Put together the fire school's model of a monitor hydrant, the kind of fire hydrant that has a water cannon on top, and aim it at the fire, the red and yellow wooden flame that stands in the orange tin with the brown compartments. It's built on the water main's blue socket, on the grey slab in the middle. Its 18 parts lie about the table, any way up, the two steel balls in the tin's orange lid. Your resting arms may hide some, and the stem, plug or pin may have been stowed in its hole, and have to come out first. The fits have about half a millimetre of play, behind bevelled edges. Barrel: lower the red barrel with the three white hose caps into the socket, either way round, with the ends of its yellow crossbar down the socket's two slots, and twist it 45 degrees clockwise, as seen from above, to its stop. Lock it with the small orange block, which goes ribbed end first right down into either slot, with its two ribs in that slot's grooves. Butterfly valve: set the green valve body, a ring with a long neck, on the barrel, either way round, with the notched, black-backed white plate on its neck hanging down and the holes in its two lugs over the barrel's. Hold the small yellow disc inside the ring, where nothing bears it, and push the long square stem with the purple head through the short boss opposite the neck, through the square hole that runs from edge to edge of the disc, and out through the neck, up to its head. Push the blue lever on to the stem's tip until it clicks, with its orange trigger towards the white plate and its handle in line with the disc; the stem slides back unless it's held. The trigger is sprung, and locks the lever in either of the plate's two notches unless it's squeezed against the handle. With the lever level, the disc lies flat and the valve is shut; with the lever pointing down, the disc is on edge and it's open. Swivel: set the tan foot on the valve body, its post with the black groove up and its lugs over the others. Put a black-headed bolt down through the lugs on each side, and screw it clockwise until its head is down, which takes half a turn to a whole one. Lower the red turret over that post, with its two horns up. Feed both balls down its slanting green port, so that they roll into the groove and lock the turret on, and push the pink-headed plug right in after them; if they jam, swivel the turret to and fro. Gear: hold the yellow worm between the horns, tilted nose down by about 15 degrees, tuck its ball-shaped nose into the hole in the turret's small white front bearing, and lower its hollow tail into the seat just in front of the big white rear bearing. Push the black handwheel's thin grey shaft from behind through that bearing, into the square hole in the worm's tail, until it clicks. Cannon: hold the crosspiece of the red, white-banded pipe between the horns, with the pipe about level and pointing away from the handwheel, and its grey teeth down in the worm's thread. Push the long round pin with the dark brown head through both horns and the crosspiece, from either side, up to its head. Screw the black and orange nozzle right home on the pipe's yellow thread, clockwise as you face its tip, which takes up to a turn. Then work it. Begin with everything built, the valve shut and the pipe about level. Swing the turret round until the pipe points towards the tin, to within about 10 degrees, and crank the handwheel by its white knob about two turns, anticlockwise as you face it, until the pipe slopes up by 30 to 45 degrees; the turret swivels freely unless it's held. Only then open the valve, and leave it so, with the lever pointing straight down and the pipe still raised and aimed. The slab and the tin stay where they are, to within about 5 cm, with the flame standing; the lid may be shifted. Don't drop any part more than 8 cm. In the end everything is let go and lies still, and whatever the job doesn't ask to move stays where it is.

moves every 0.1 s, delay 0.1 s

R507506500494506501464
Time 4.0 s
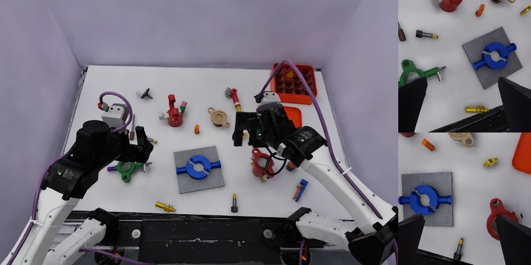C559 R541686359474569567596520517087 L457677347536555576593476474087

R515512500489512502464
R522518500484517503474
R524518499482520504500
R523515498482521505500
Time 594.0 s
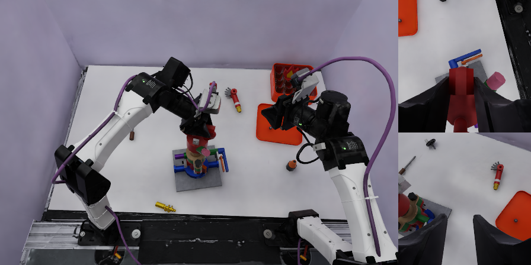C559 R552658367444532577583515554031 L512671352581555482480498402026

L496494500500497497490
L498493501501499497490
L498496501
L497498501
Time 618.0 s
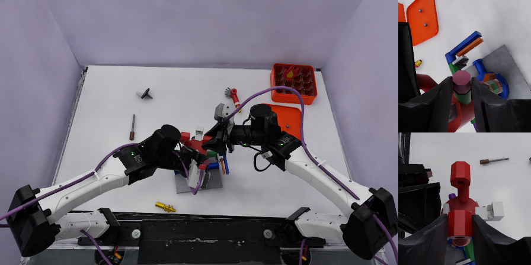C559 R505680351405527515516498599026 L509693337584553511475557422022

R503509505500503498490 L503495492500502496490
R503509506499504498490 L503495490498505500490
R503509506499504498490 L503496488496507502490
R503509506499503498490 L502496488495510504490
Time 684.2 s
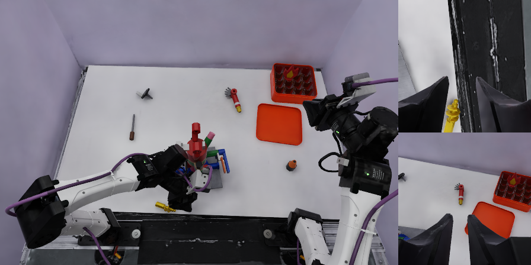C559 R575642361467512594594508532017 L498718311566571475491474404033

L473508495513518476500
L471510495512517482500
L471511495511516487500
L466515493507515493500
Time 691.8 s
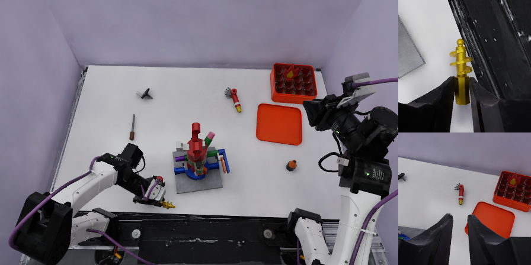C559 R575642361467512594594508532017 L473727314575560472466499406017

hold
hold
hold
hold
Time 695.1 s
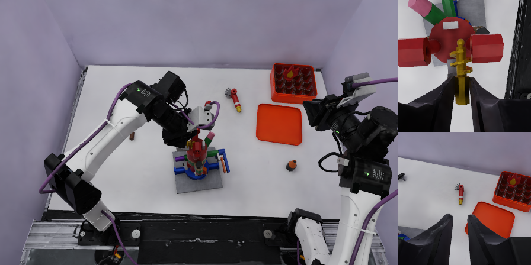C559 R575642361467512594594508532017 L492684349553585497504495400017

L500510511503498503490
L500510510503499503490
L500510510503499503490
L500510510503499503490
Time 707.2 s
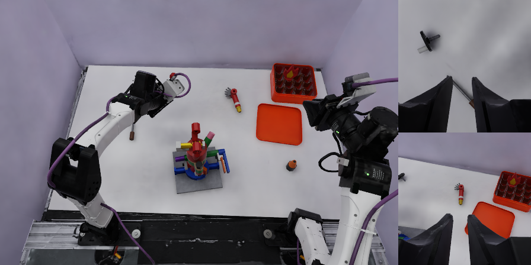C559 R575642361467512594594508532017 L463703401524572565562541433023

L474523545512478504500
L474524545512479504500
L473523545512479504500
L475521544512480503500
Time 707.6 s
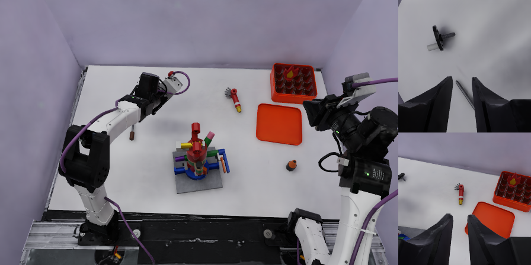C559 R575642361467512594594508532017 L457713413508568573569549447023

L480514536511483502500
L483506534511486501500
L486498533511489500500
L487496533511490500500
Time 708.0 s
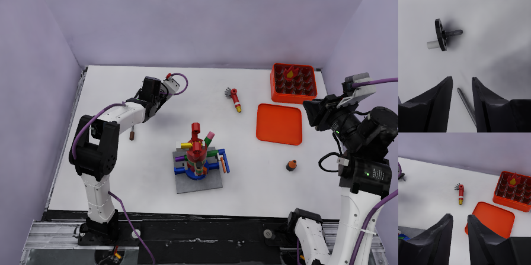C559 R575642361467512594594508532017 L452723419497566575573553456023

L487499529509491500500
L488501524508492500500
L490500521507493500500
L491498521507493500500
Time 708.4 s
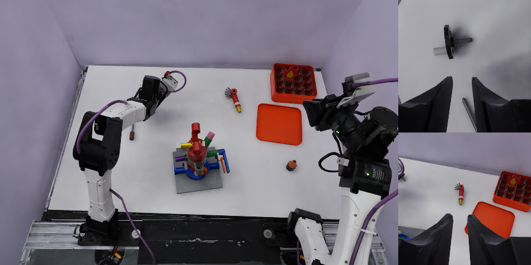C559 R575642361467512594594508532017 L449725424494563577574555461023

L492497521507493500500
L491498521507493500500
L491499519506493500500
L491498516506494500500
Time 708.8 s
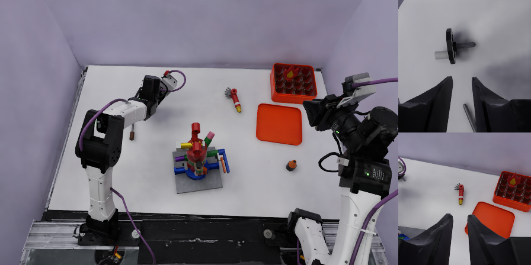C559 R575642361467512594594508532017 L449726426493562578574556463023

L492496515506494500500
L494493513506495500500
L494494512505495500500
L494495512505495500500
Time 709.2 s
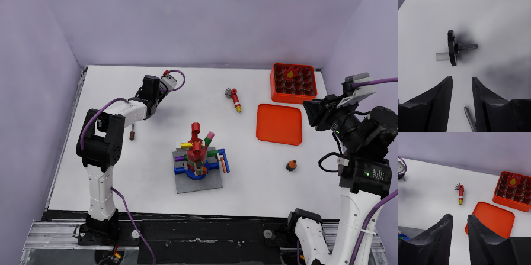C559 R575642361467512594594508532017 L448727427492561579575556464023

L494495511505495500500
L495495510504495500500
L496496506503496500500
L498497504
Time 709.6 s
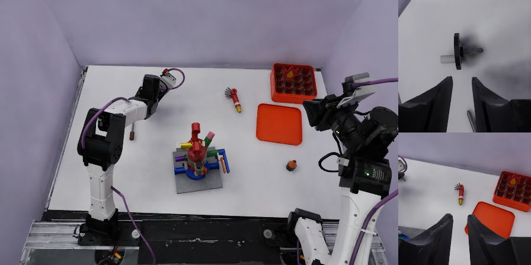C559 R575642361467512594594508532017 L447726430489559580575557468023

hold
hold
hold
hold
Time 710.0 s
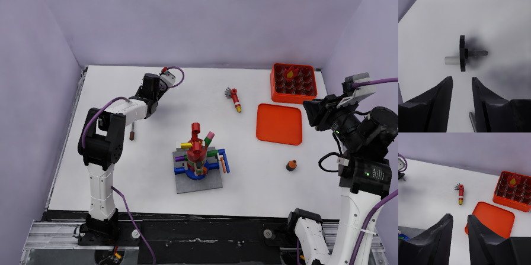C559 R575642361467512594594508532017 L446725431487557581576558471023

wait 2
L498506503499501499500
L495511507
L495511507
L495512508
L498509508
L501506509501503499500
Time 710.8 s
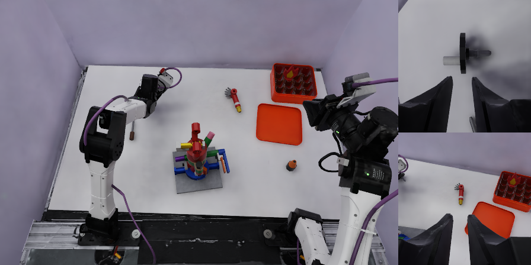C559 R575642361467512594594508532017 L444729432485559580577558472023

L501505508501503499500
L500505507501503499500
L500505507500503500500
L500505507
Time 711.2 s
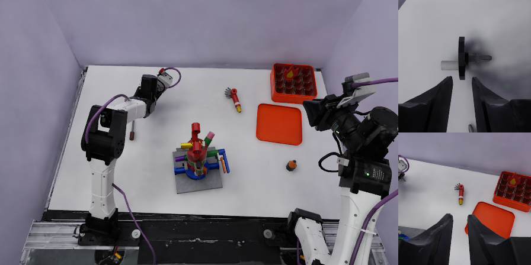C559 R575642361467512594594508532017 L443732434486558580577557472023

L500506506
L501504504500503500500
L501502503500503500500
L502500502500503500500
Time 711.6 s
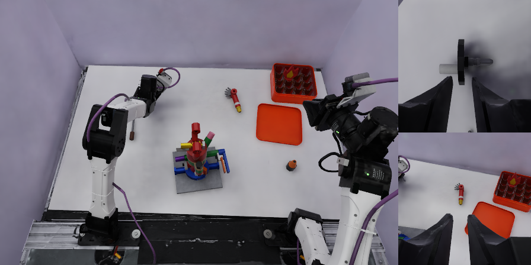C559 R575642361467512594594508532017 L442733435486559580577557472023

L503498502500503500500
L503499502500503500500
L503499501500503501500
L502500501500503501500
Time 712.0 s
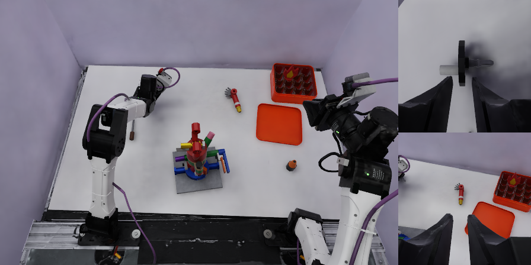C559 R575642361467512594594508532017 L442733436486558580578557472023

hold
L501500500500501500477
L500501499500501500477
L499501499500500500486
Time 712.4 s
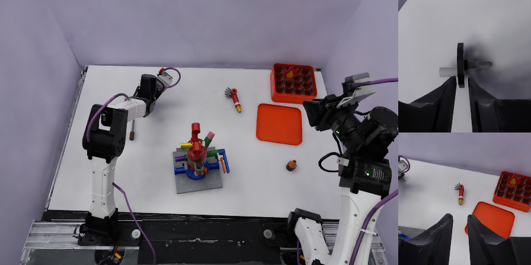C559 R575642361467512594594508532017 L443733436488558580577557470014

L499501499500500500495
L499501499500499500495
L499501499500499500495
L499492499
L499483499
L499470499
L499457499
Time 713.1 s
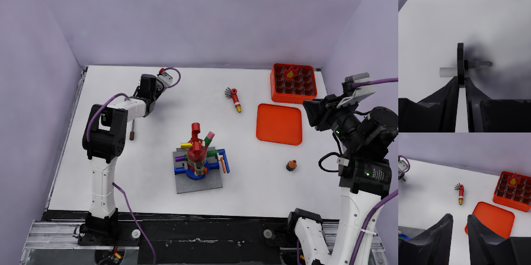C559 R575642361467512594594508532017 L443733436488559580576557470007

L499457499
L499459499
L500465500503500500495
L499473499
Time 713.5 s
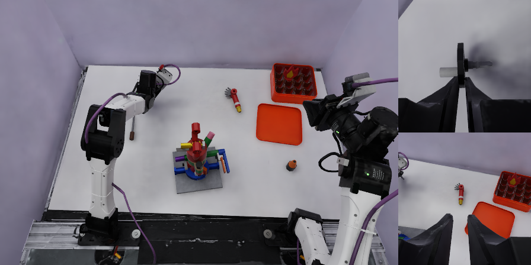C559 R575642361467512594594508532017 L443729436488560579576557469007

L499476500
L500476500
L500476502503500499495
L500479503504500499495
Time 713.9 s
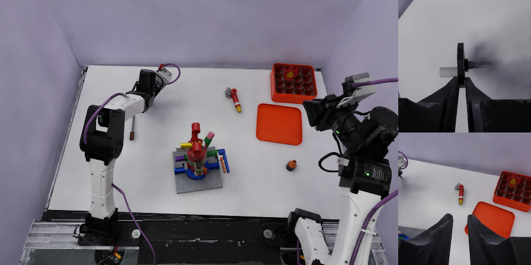C559 R575642361467512594594508532017 L442728435488561578576556468007

L500488502
hold
L500506499
L500508499
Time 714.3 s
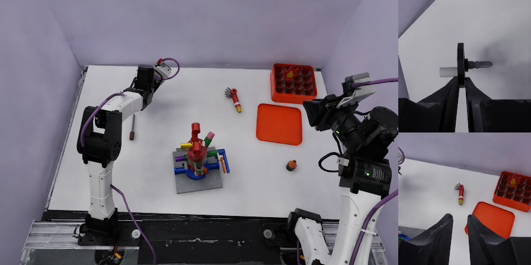C559 R575642361467512594594508532017 L443720436488557581577557471007

L500508499
L500507499
L500507499
L500507499
L500507499
L500507499
L500507499
L501498493499496499495
L502489487500492497495
L504482474501488495495
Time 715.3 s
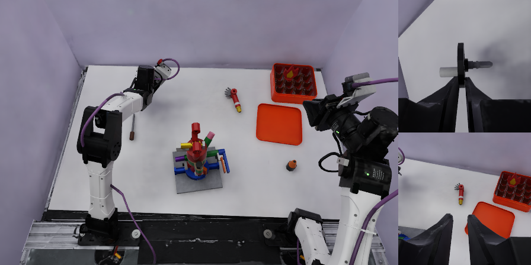C559 R575642361467512594594508532017 L443721436488557581577557471007

L504475462502484493495
L507469461503485493495
L510463461506485493495
L508466459507484493495
